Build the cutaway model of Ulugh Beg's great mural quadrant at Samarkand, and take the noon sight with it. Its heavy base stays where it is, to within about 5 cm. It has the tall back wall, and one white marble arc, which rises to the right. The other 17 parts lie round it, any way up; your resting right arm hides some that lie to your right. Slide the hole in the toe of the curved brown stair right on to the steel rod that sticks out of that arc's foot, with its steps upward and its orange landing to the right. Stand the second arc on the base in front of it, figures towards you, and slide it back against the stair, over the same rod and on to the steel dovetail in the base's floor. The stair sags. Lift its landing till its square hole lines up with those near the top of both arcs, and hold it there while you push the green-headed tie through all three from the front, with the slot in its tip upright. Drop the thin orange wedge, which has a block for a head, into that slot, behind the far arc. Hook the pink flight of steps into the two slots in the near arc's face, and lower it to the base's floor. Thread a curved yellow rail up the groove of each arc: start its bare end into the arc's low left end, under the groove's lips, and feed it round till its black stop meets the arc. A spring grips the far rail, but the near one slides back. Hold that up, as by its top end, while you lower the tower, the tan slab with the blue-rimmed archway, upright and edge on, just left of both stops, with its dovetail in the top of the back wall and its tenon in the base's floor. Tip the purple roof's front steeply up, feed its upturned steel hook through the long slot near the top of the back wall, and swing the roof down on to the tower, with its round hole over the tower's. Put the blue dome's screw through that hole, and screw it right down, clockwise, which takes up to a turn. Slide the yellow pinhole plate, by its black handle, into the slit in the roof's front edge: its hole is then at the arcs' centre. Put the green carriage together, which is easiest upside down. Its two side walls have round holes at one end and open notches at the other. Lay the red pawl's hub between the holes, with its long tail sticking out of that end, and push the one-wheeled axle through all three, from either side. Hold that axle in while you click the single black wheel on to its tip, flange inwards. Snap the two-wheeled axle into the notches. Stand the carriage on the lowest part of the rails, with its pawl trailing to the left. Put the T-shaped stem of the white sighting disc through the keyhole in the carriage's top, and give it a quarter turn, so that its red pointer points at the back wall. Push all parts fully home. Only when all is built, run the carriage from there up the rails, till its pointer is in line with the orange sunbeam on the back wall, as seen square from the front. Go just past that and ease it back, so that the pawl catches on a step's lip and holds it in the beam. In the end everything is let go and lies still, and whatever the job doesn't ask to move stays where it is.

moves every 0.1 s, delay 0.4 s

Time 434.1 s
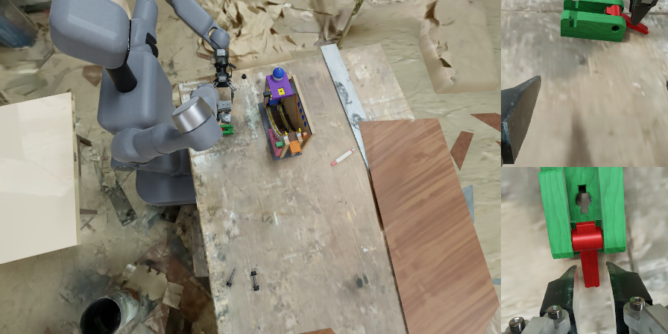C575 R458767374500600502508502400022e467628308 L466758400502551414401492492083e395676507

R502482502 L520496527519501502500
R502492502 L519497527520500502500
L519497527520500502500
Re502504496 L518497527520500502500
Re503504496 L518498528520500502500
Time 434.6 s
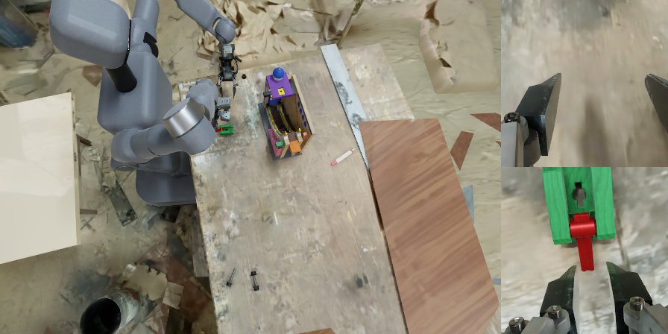C575 R458759374499600501508501400022e464625305 L473759413497576435401488491056e401670505

L517498528519500502500
L517498529519500501500
L516498530520500501500
L515498529520499501500
L515497528520499500500e526461469
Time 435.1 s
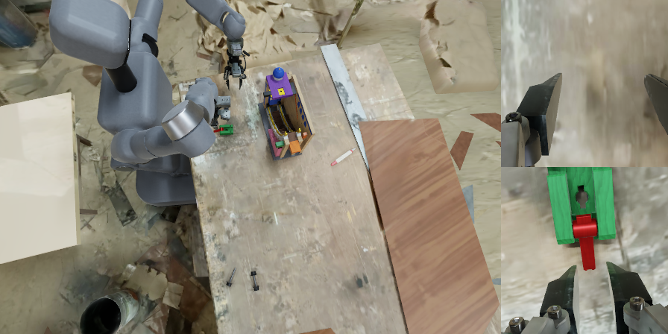C575 R458758374499600502508502400022e464625303 L481759426493594465402487487056e414657500

L508498517512500500500e516466474
L507497518511500500500
L507498520512499500500
L509497518512499500500e515475473
L505498511507499500500e510476475
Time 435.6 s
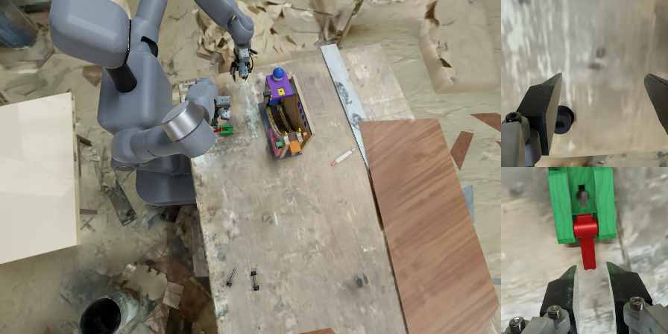C575 R458758374500600502508502400022e464625303 L488758439492600496402492484056e426643489

L504497512507499499500
L503497512507499500500
L503498509506500500500e508483478
L504498508505500500500e507481475
L503497510506499500500
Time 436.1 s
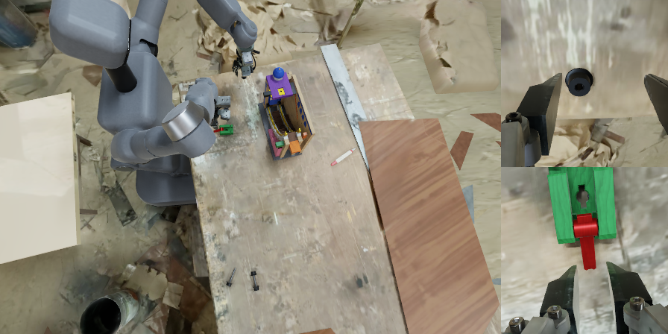C575 R458758374500600502508502400022e464625303 L490758446492599512402495481056e432632477

L503498509505499500500
L503498508505499500500e506486477
L502499506503500500500e505483474
L502498505
L500499504
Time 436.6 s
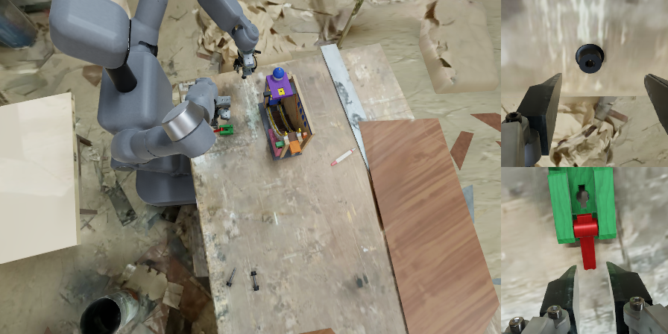C575 R458758374500600502508502400022e464625303 L492757450492597522402496481056e435626469

hold
hold
hold
hold
L500513503500499499490
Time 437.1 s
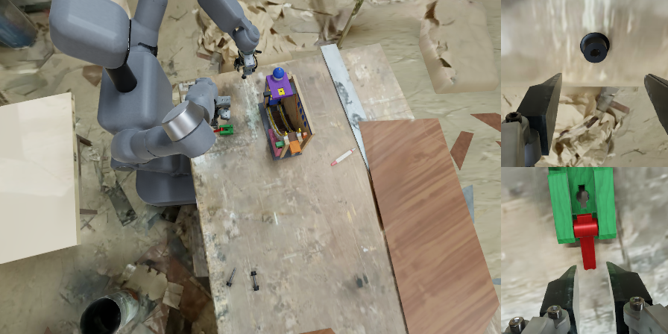C575 R458758374500600502508502400022e464625303 L492757451492597525402497481056e437623463

L500524506500498499490
L495523505500498502492e514504489
L496519504e514499482
L501515507
L498516507
L498511503e509498484
L499509502e509494478
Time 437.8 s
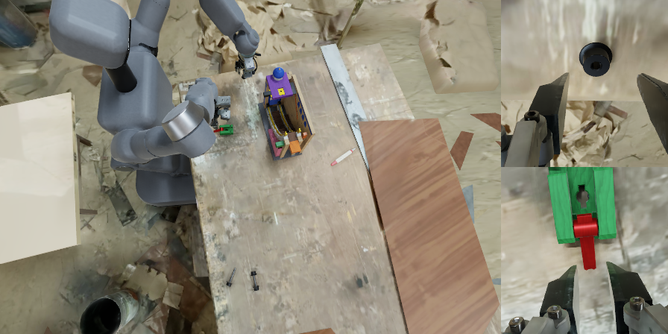C575 R458758374500600502508502400022e464625303 L492764453492597524402497480046e440625461

L500506505
L499507505
L498509502
L498509502e507500488
L499508502e507498485
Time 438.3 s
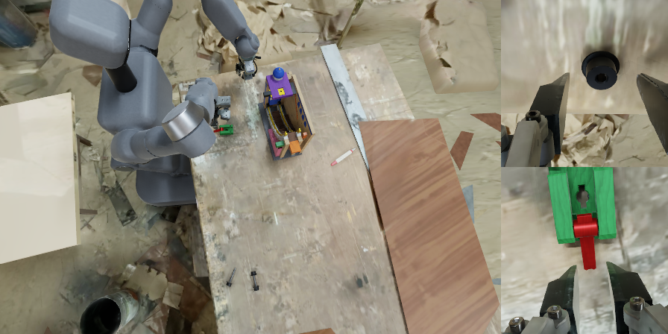C575 R458758374500600502508502400022e464625303 L492770455492597524402497479046e445624454

L500503503
L499502502
hold
hold
L499501500500500500460
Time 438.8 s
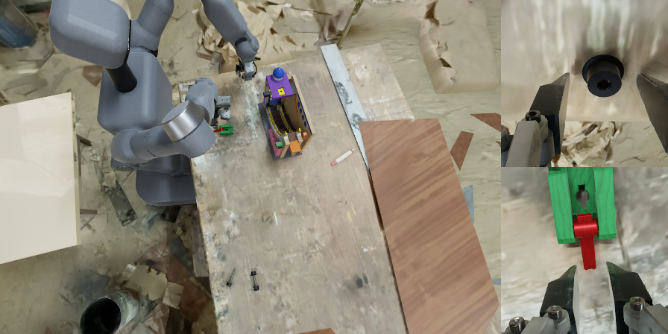C575 R458758374500600502508502400022e464625303 L492773456492597524402497479046e447624451

L499501500500500500460
L499501500500500500464
L499500500500500500480
L499500500500500500480
L499500500500500500480
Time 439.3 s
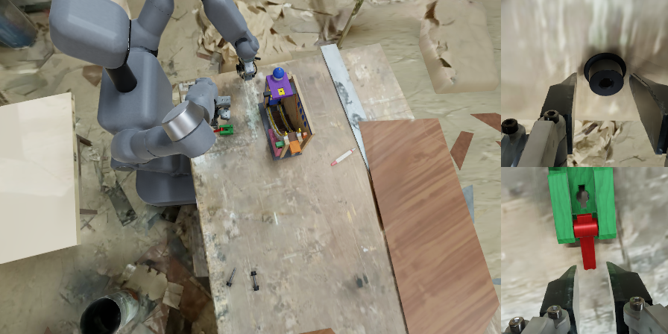C575 R458758374500600502508502400022e464625303 L492773456492597524402497479021e447624451

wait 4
R494492503505501506534 L500495500
R488483506511502512534 L500490500
R493477505515505514526 L501485500
R500476502515507513509 L501482500
R510478495515509512500e483515443 L501488500
R517479491515510511500e480518444 L502495500
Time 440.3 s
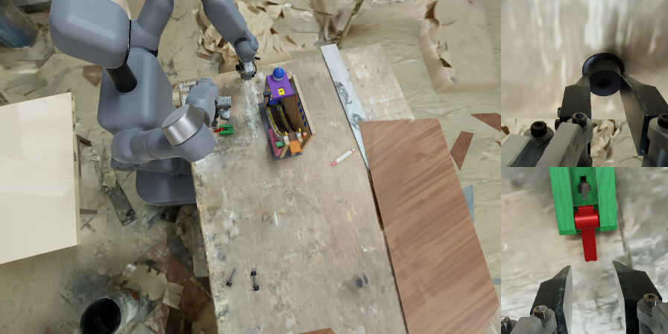C575 R455755374491599508507509401048e462627295 L491771456492597524402497479021e446623451

R525483483513512509500
R528487479512513508500 Le502499493
R522492483508510505500 Le502498493
R521497480505510504500
R522499475505510504500
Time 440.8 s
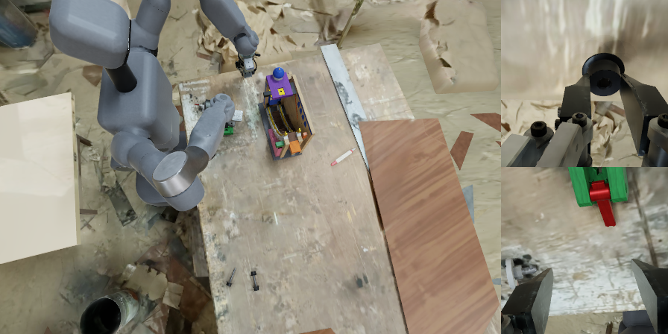C575 R460745371474590535490533406056e456635269 L491767456492597524402497479021e443621450

R526499471505512504500e478530464
R518499481503508502500e486524476
R515501482503507502500
R517504475502508503500
R521506468502511503500
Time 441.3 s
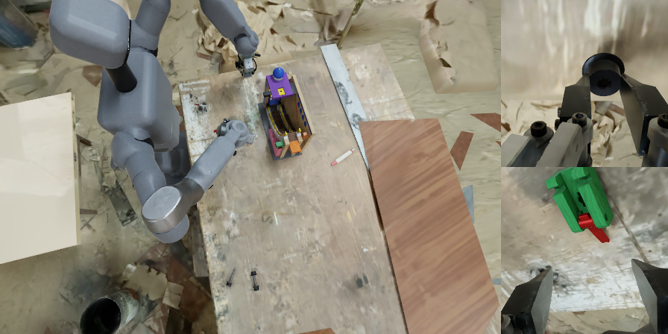C575 R471743358475584549471541414056e446646251 L491767456492597524402497479021e443620449

R515503478502508502500e484520483
R512504478501507502500e483522484
R514506473501508502500
R517507467501511503500
R511505477501508502500
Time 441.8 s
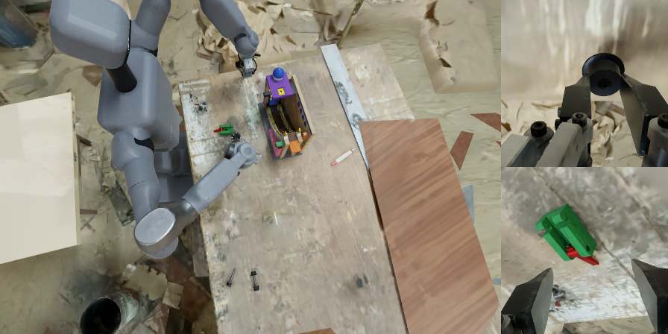C575 R479745347478581555458543420056e437656241 L491767456492597524402497479021e443620449

R510505477500507502500
R510506471500508502500
R512508465500510503500e478523488
R509505476500506502500
R508505477500507501500
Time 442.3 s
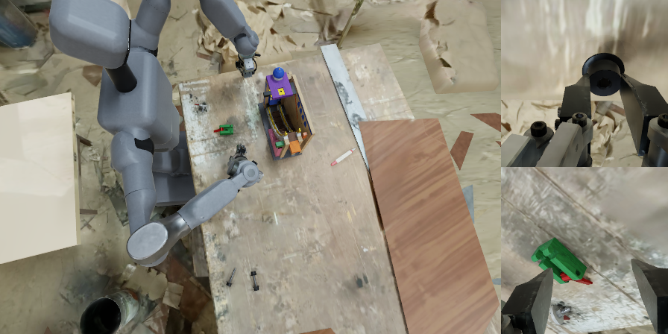C575 R484748334482580557446541426056e429665234 L491767456492597524402497479021e443620449

R507506470499508502500
R509508464499510503500
R507505476499507501500
R505505475499506501500
R504506470499507502500
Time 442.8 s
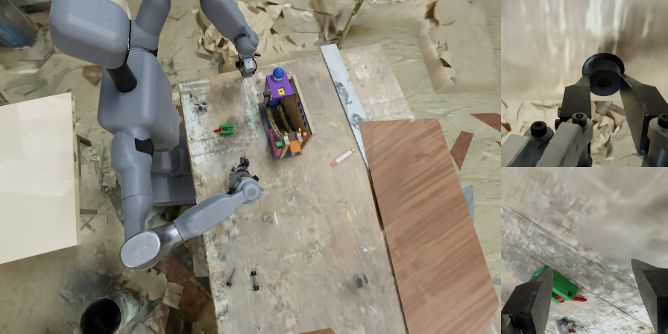C575 R488751319487580558435538434056e421672230 L491767456492597524402497479021e443620449

R506507463498510503500
R505505475499507502500
R504504475499506501500
R502505469498507502500
R503506463498510502500
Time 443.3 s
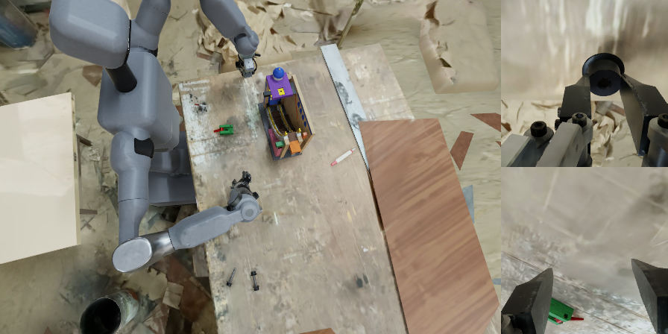C575 R490755304491581557426533442056e413678228 L491767456492597524402497479021e443620449

R504503476499507501500
R503502476499506501500
R501502469497507502500
R501504462497509503500
R502502475499507501500
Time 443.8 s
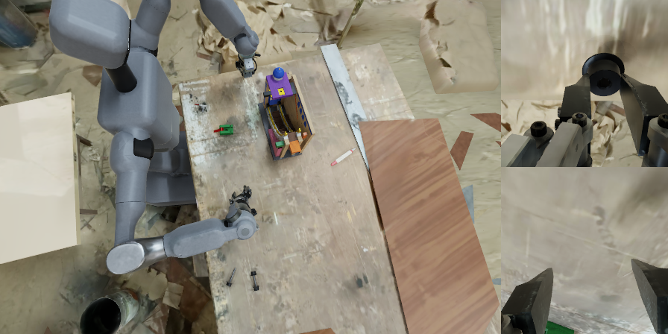C575 R490758290495583556418529450056e406684227 L491767456492597524402497479021e443620449

R502502474498507501500
R500502468497508502500e491498500
R500502463497509502500e491496500
R498503474498506502500
R496503473497506502500
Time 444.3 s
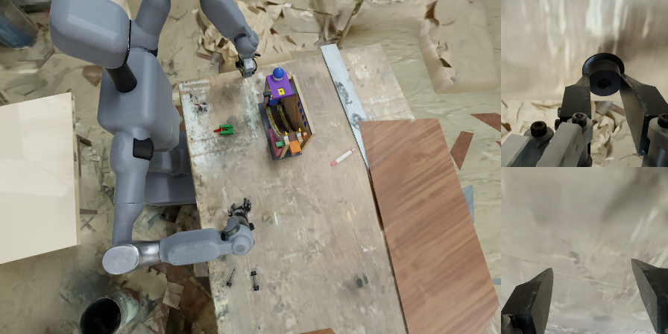C575 R490760275498585552412523458056e401688227 L491767456492597524402497479021e443620449

R497501468497508502500
R497501462497509503500
R498501474498506502500
R496501474497506502500
R496500468496508502500
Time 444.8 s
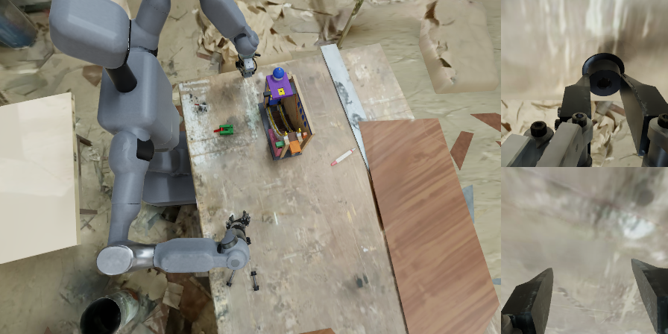C575 R489760260501588548407518469056e397688227 L491767456492597524402497479021e443620449

R495500460495509503500
R496501473497506503500
R495500474497506503500
R495499469496508503500
R494498462495510503500
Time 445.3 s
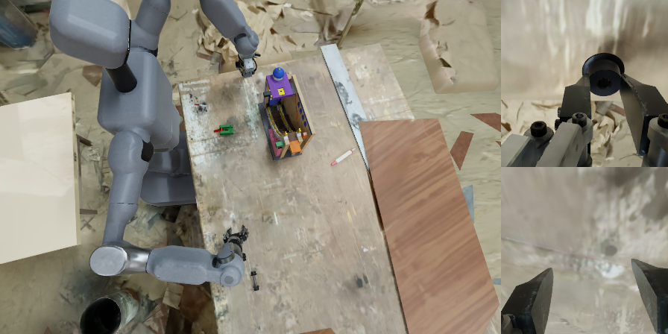C575 R487760244504590542403513480056e394684227 L491767456492597524402497479021e443620449

R495499473497506502500
R495498474497506502500
R495498469496508502500
R494497461495510502500
R496497473496507502500
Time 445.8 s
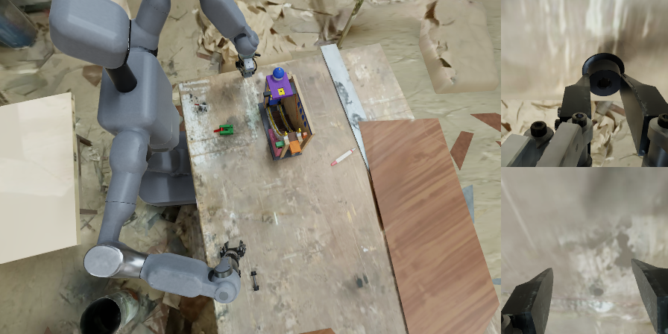C575 R485760230505593536401508492056e394680227 L491767456492597524402497479021e443620449

R496496474496507502500
R495496469495509502500
R494495462494511503500
R496496474496507502500
R497497474496507502500
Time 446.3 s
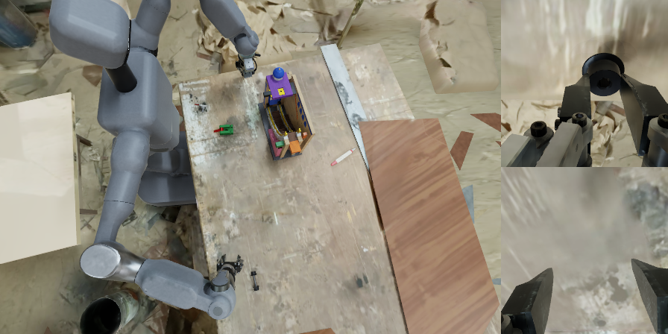C575 R482758216506595529400505504056e394676227 L491767456492597524402497479021e443620449

R496496468495509502500
R496495466494510502500
R498496476496507502500
R499497482497505502500
R499499483496505502500
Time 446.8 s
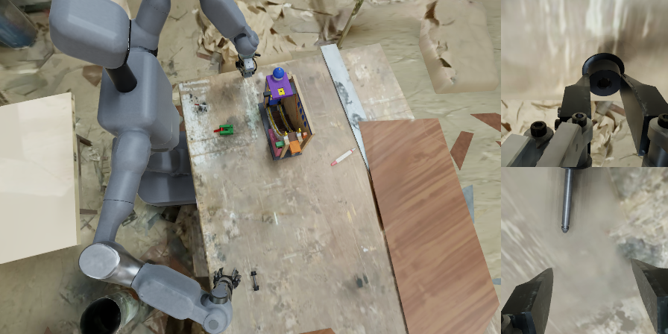C575 R480756200506598520402502519056e395674227 L491767456492597524402497479021e443620449

R499499484496505501500
R500499488498504500500
R501499489498504500500e505491501
R501500491498503500500e506488502
R498500491498502502500
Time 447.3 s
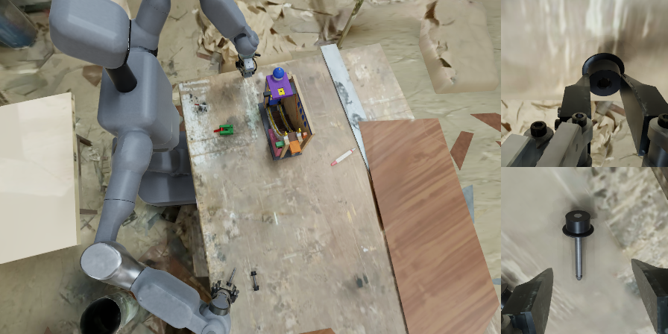C575 R478754189504599511404501529056e397671227 L491767456492597524402497479021e443620449

R498500491498502501500
R500500493499503500500e504492501
R500500493e505489502
R498499494
R499500497
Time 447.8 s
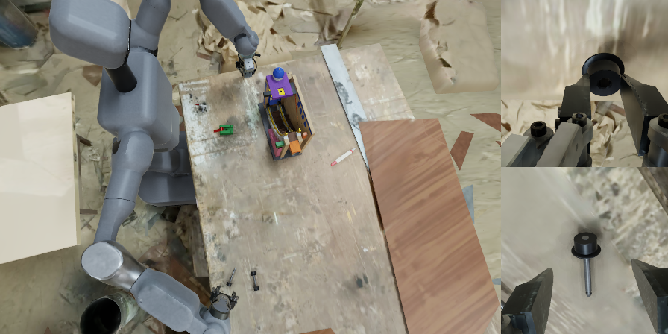C575 R478753185504600508406501534056e399669228 L491767456492597524402497479021e443620449

hold
hold
hold
R502513503499501500490
R503523506499502500490
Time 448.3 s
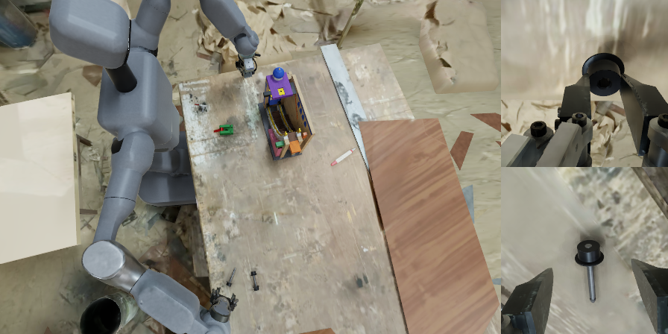C575 R477753183503600508407500535056e400667228 L491767456492597524402497479021e443620449

R500523508500501501492
R499520506e507488503
R500518504500501500500e509486503
R495516500
R497511501
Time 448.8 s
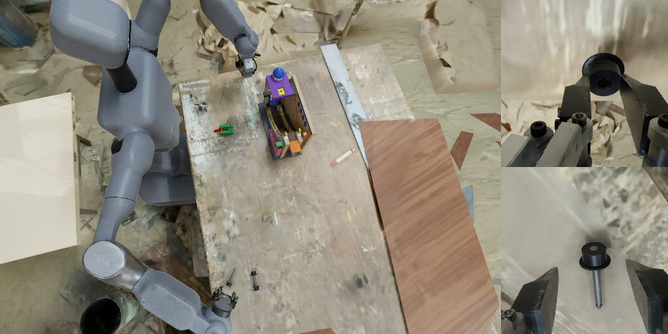C575 R478759184504600506407501537047e400666228 L491767456492597524402497479021e443620449

R499510502
R500510502e508491503
R499510502e510489503
R496509499
R498509500
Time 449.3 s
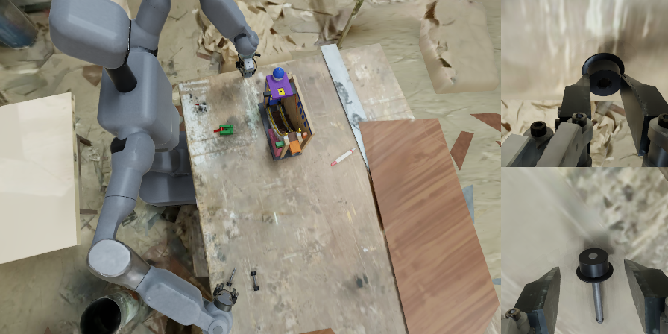C575 R479765185505600506408502538046e403663229 L491767456492597524402497479021e443620449

R500508501
R501505501e505496502
R500502501e505494502
R498500499
hold
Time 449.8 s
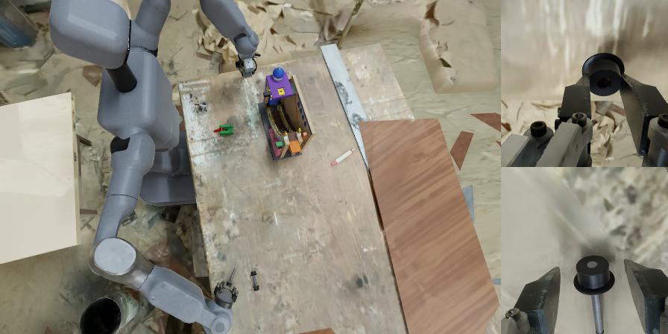C575 R479769186504600506407502538046e405661229 L491767456492597524402497479021e443620449

hold
hold
R500501500500500500460
R500501500500500500460
R500501500500500500464
R500501500500500500479
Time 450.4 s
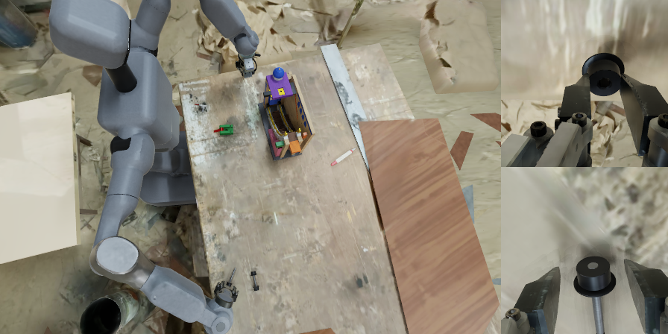C575 R479769186504600506408502538046e406660230 L491767456492597524402497479021e443620449

R500501500500500500479
R500501500500500500479
hold
hold
hold
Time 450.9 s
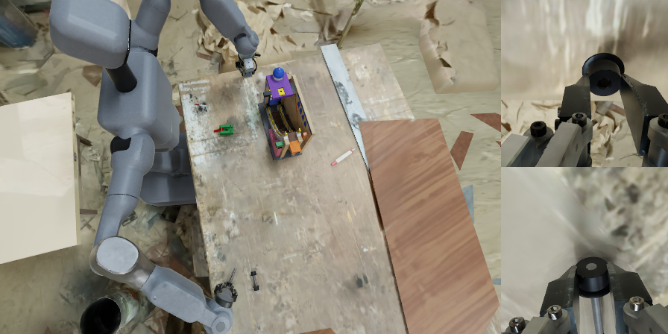C575 R479769186504600506408502538022e406659230 L491767456492597524402497479021e442620451

hold
R500490501 L501497488493501499490
R500479502 L503493476485502498490
R498479515501497502490 L501493474483502498490
R497486528501495503490e503472509 L497496476485501498490
R496492534502495504490e505473510 L495498478488501499490
R492494533501495505490 L493498478488501500490
R494496536502495504490 L493499477488501501490e489509525
R496497539502494504490 L492500477487501501490e489511526
R498497525501496502490e505486507 L494500484492501500490
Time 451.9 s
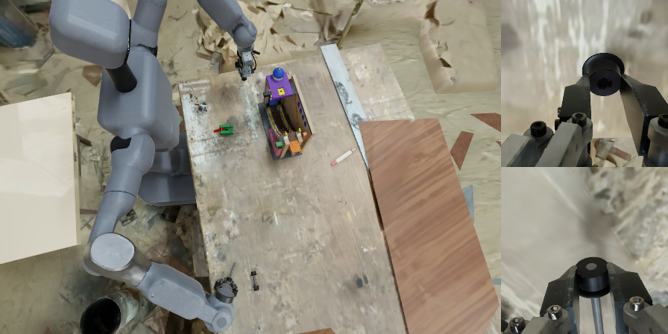C575 R478763195501600508406498534022e406652232 L491764444495600500402496483021e436620460

R499497526502496502490e506485508 L492501484492500501490
R497497530501496503490 L491501479489500501490
R497497539502496503490 L489501476487501502490
R499497527502497502490 L491502484492501502490
R500497526502497502490 L492502484492500501490
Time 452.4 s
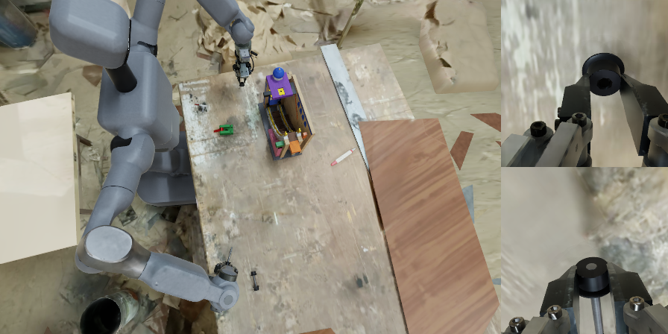C575 R477762210495599511404492527022e407645235 L488764435495598482401492485021e432624469

R499497531502497502490e506488508 L490501479489500501490e494514519
R498498539502496502490e507485509 L487502476488500502490
R498498524501497502490 L490501483492501502490
R498498526501497502490 L490501483492500502490
R498498532502497502490 L489501479489500501490
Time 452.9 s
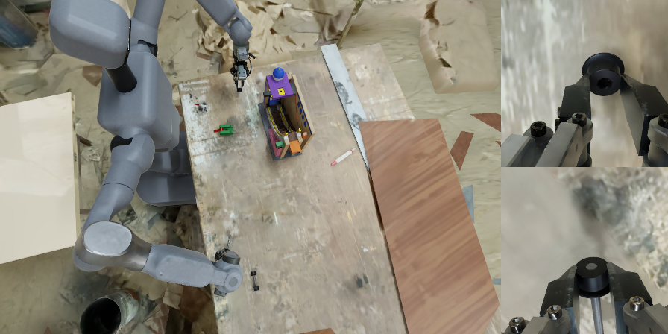C575 R476762226491599515403488521022e409641238 L485764425493593465402488487021e429628475

R499498540503496502490 L486502477487500502490
R500498526501497501490e505492506 L490501484492500502490
R499498526501497501490e506491507 L491500485492500502490
R498498531501497501490 L490499480489500501490e495519516
R498498539502497502490 L486502478488499502490e495523518
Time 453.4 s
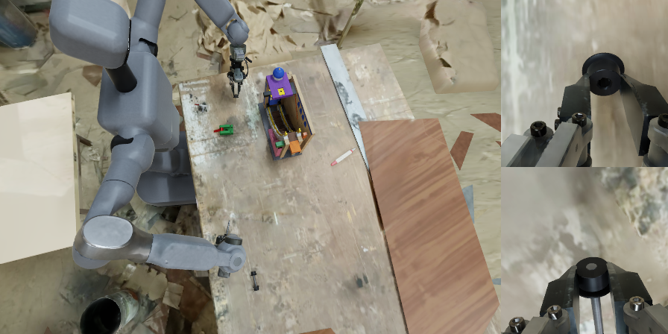C575 R475762241487598517403484516022e411638240 L480764415491585449402484490021e427635482

R499498526502497501490 L490501485492500502490
R499498526502497501490 L491500485492500501490
R499499532501497501490 L491499482489499501490
R499499540502497501490 L487501480487499502490
R499499527 L490501486492500501490
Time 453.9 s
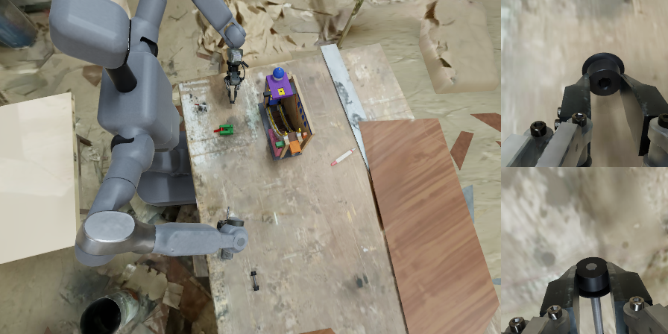C575 R475762255485597518402482511022e414636242 L475764408489576436402480493021e426642488

R498499526501497501490e510494507 L491500487492499501490
R498499532501497501490e513493508 L491499483489499501490
R497499538501497501490 L488501482488498502490
R498499525 L492501488492499501490e497517508
R498499525501497501490 L493500488492498500490e496518509
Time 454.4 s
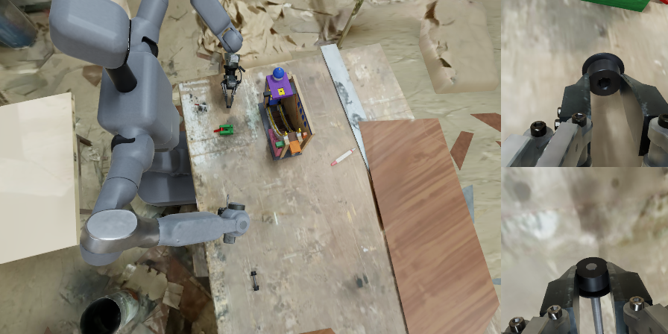C575 R475762269483596520402481508022e416636242 L472763400490564424402479495021e425649492

R498500531501497501490 L492499485489498500490
R497500539502497501490 L489501484488498501490
R497500526 L493502490492498501490
R497500526501498501490e514495509 L494501490492498500490
R497500532500498501490e518493512 L494500487490497499490
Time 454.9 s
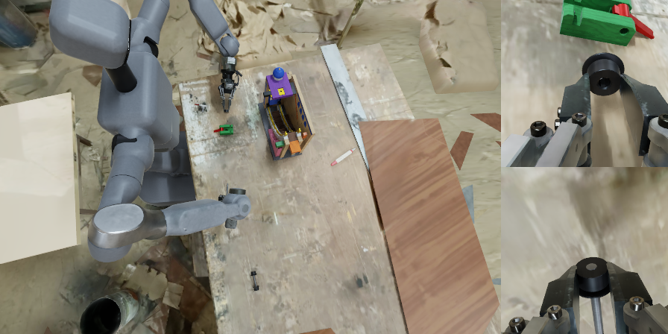C575 R474762284481596521402480504022e422634245 L468763393492550414403477496021e425657496

R495500537500496501490 L491502486489496500490
R496500525501497501490 L493502491492498501490
R496500525 L494508490494499501490e499523504
R496500532500498501490 L498513486494498500490e503529503
R494500539501497501490 L496516483493497500490
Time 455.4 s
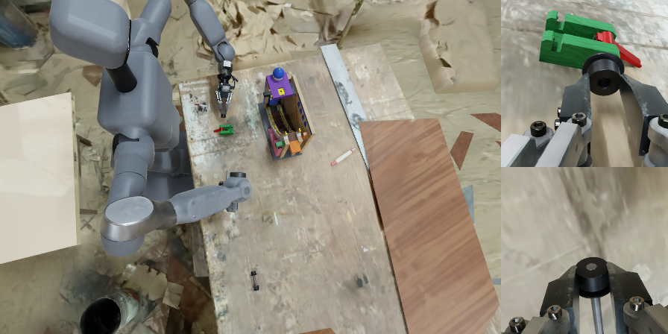C575 R473763300479595522402479500022e429634248 L465763387496534406403477495021e426666498

R496501525 L496511488495498500490
R495501524500498501490e517495515 L497505496e494515504
R495501531e521493520 Le487511507
R493500537500497501490
R494500525500497501490
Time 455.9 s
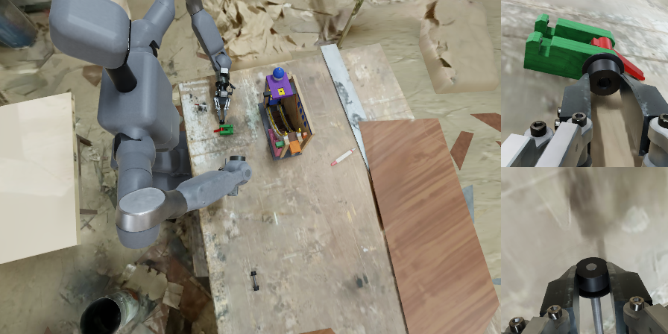C575 R472763314478595524403478497022e437633253 L463768381499524403403476495021e427677499

R495501525
R495501530 Le491507504
R493500532501498501490 Le490508505
R494500525
R495504519e515497519
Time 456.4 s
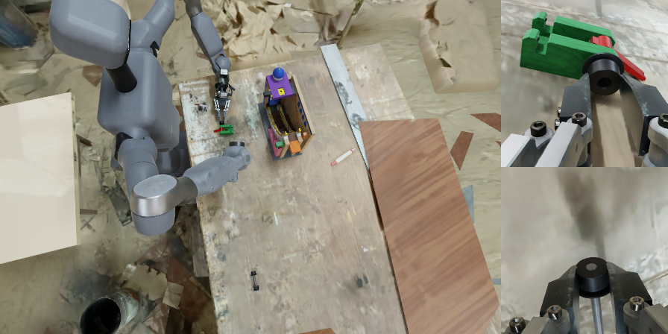C575 R470764327477594523403477496022e445632260 L463768381500524403403476495021e425680500

R496507515e514497519
R495508511
R496506510 Le493506503
R497505508 Le492507503
R497504507500499501490
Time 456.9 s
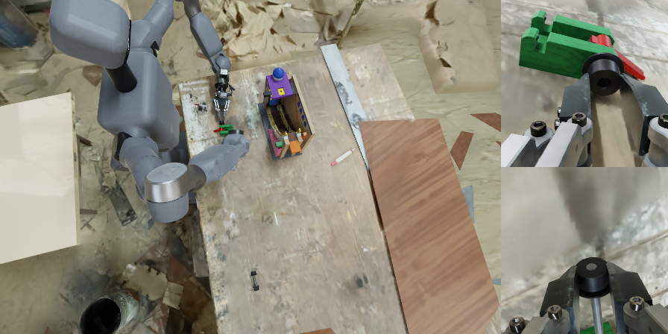C575 R468765339476594524403477495022e452632267 L463768381500524403403476495021e423682501

R498504507
R499504507
R499504507
R499502504e504498508
Re502497507
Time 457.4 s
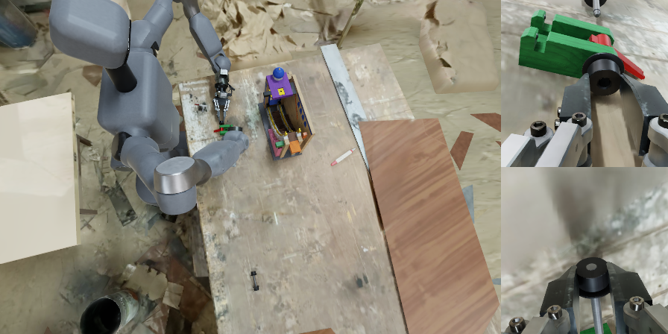C575 R467768343475594524403476494022e456632271 L463768381500524403403476495021e421684502

hold
hold
hold
hold
hold
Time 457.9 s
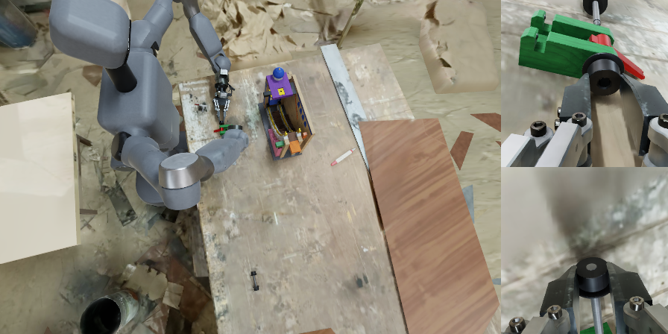C575 R467769345475594524403475494022e458633273 L463768381500524403403476495021e421684502

hold
hold
R498500502 L500500497
R497501504499500501490 L500500494500501500490
R497501504 L500500492
R498501502 L500500495
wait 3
R499500504
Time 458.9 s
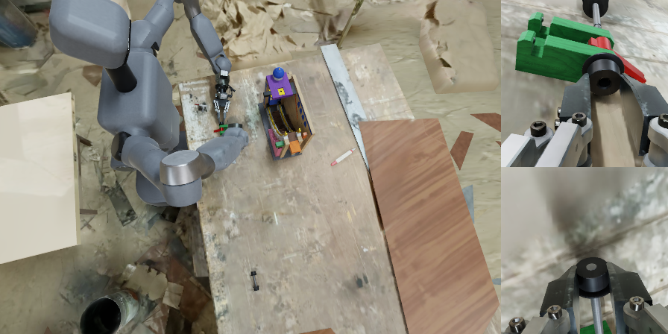C575 R466769346474594523403475494022e458632275 L463768379499524403403476496021e423684501

R499500507
R499500505
R500500505
R500500507
R500500506e502496510
R499500505e502495511
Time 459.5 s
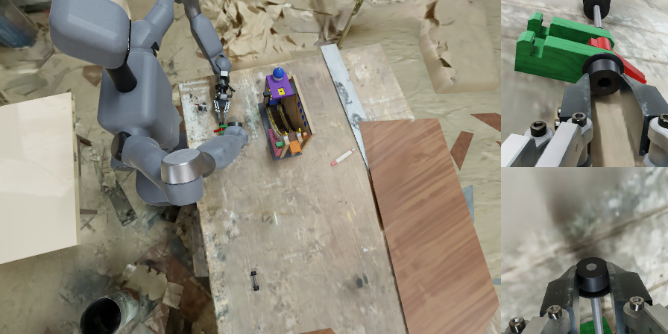C575 R466769347474594523403475494022e459632276 L463768379499524403403476496021e423684501

R500501505
R500500504
R500500506
R500500507
R500500506
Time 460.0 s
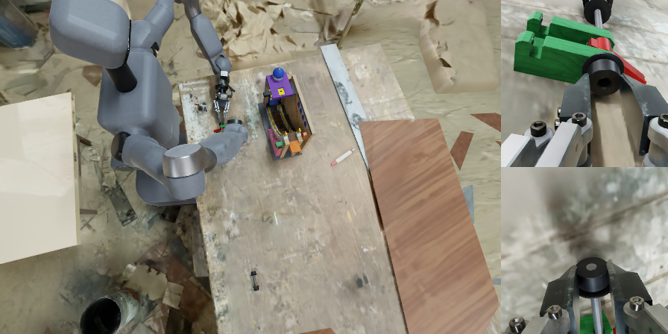C575 R465769350474594523403475495022e460631279 L463768379499524403403476496021e423684501

R500500506
R500500507
R500500505e501496509
R500500505e501495510
R500500506
